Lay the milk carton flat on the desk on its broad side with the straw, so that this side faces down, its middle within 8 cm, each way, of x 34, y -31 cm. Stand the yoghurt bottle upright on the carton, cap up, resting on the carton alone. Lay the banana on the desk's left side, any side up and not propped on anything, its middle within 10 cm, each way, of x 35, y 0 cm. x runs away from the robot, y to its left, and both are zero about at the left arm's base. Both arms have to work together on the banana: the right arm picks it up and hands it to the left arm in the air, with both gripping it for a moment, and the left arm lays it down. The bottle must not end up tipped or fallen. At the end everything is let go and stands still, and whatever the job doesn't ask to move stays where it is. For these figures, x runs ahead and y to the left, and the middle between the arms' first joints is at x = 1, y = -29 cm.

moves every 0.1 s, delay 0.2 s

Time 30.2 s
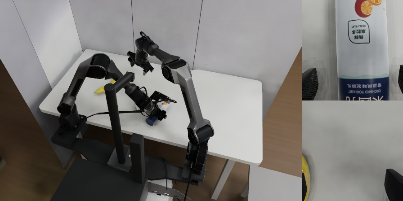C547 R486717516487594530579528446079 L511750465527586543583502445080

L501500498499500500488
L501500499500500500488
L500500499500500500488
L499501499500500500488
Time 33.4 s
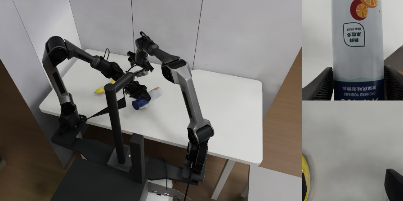C547 R486717516487594530579528446079 L496719462568572488560435453049

R503499495500496499521 L465482506491496486500
R506498490500492498521 L465481508489493485500
R506499489499492497510 L475482506491494487500
R506502484498488496500 L475482507491492488500
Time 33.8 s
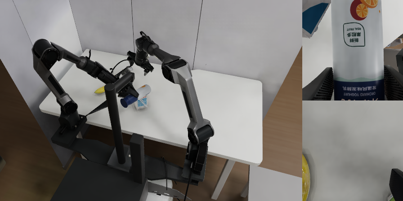C547 R487717516487594530580528447093 L482717464576563485556425465049

R506503479498485495500 L472482509490490489500
R505504481498487496500 L478484507492493491500
R502504479498485496500 L480485509490492493500
R500505475497482495500 L479484514487490494500
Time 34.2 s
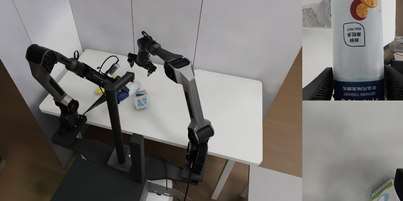C547 R489715512487595529587525458099 L472715468583555489553417482049

R499506471497479494500 L481484519484487497500
R498506469497477493500 L486485521483487499500
R498506468497477493500 L494483525483487501500
R498506468498477493500 L498481529483488502500
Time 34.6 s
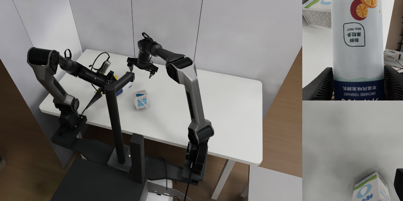C547 R490715504487596525595519476099 L464713473584553493553415503049

R499507468497477493500 L501481532482487502500
R499507469497477493500 L502483533481487503500
R500508471498477493500 L502485533481487504500
R500509471497478493500 L502486533481487504500
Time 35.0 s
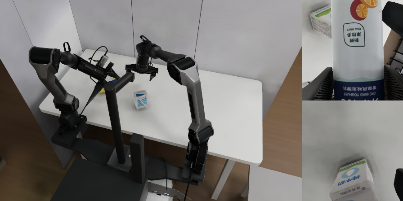C547 R489715495488597520599512501099 L462710483582557496556422528049

R501513475498478493500 L500488532481487504500
R501515479498478493500 L499489531482487503500
R502520486498479493500 L496491530482486501500
R502522492499480493500 L494493529482486500500
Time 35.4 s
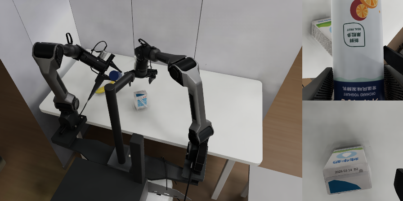C547 R489717487490598516597506525099 L461708494578563496555435553049

R502518496499486495500 L491496529482485498500
R502515496498492496500 L489498528482485497500
R503511496498497498500 L489501529482485495500
R503509496 L489503530483485494500
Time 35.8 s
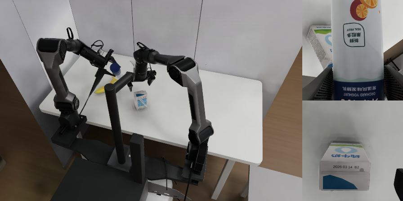C547 R489721485492599515590501543099 L458709504576564497545451574049

R502509496 L495504532483486493500
R502508497 L502503534483486491500
R502507498 L512499538483486490500
R501505498 L519496540482486490500
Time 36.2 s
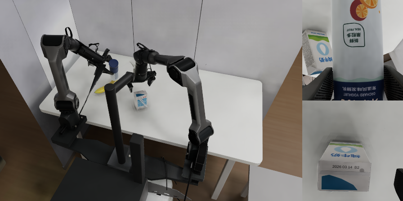C547 R489722484492599514590501544099 L454714513578563497530467590049

R501503499 L516492529488490491500
L525488521490493492500
L533486517491495492500
L537484518490495492500
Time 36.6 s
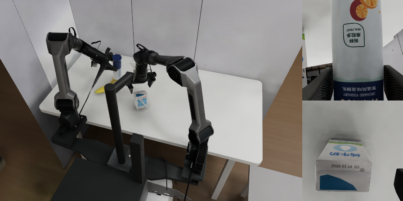C547 R489723484493599513590500545099 L458717524581558498514483598049

L530485516492496493500
L525485513495496495500
L522485510496497495500
L521485507497498495500
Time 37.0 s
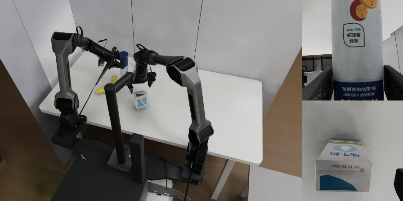C547 R489723484493599513590500545099 L467716528584555496509494599049

L519485506498498495500
L516485506499498496500
L514486506499498496500
L513486506499498496500
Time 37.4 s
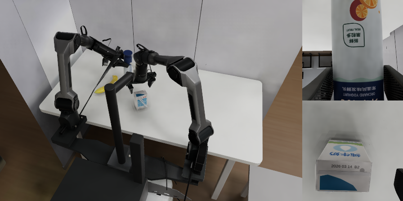C547 R489723484493599513590500545099 L472716529584554495507498600049

L513486506500499495500
L513485506500499495500
L511485505500499496500
L508486504500499496500
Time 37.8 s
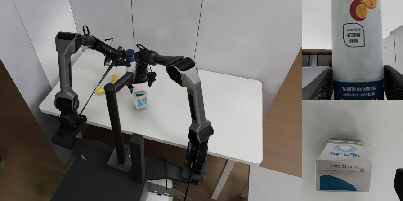C547 R489723484493599513590500545099 L475715530584554495506501600049

L506487504501499496500
L505487504502500496500
L505487504502500496500
L505487504502500496500
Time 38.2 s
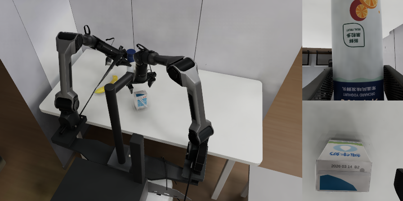C547 R489723484493599513590500545099 L476715530584553495505502600049

L504489502501500496500
L503492500
L502494499
L501496499
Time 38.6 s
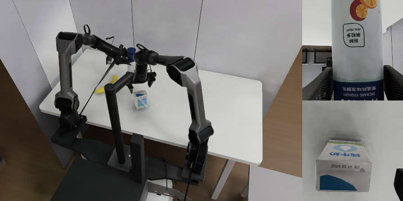C547 R489723484493599513590500545099 L477713532586551496504501600049

L500498499
hold
hold
hold
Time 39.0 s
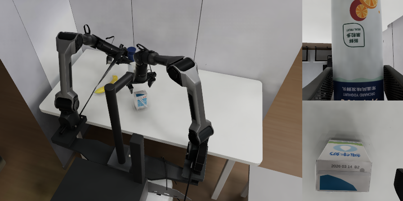C547 R489723484493599513590500545099 L478712532586550496505501600049

R500515500497502498500
R499530500493505497500
R498537500492506496500
R497535502492507497500
R497526503494507498500
R497520503495506498500
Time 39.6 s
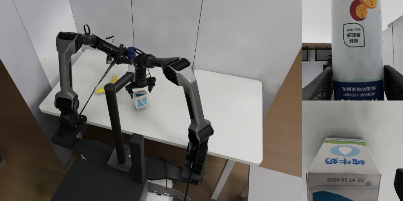C547 R489733483498600505591499542099 L478712532586550496505501600049

R498510502498504499500
R499502502499503500500
R499497502500502500494
R499496502500502500494
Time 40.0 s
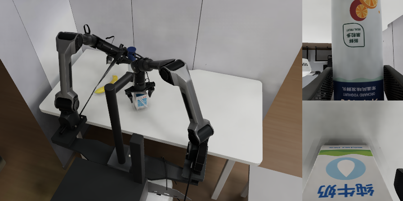C547 R489741483500600501592499538099 L478712532586550496505501600049

R499496502500502500488
R499496502500502500488
R500497501500501500488
R500498500500500500488
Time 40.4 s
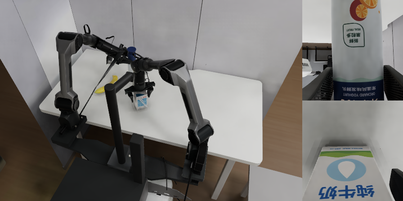C547 R489741484500600501593500537086 L478712532586550496505501600049

R500499500500500500488
R500499500500500500488
R500499500500500500488
R500499500500500500488
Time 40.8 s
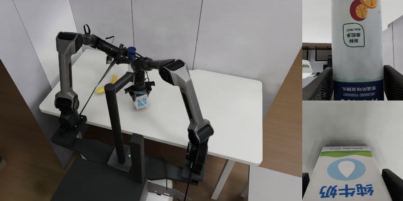C547 R489740484500600501593500537068 L478712531586550496505501600049

R500500500500500500488
R500500500500500500488
R500500500500500500494
R500500500500500500494
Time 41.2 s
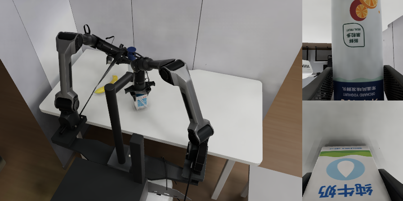C547 R489740484500600501593500536061 L478712531586550496505501600049

R500493501504500503494
R499486502509499507504
R502480506514499510500
R502475514518499513500
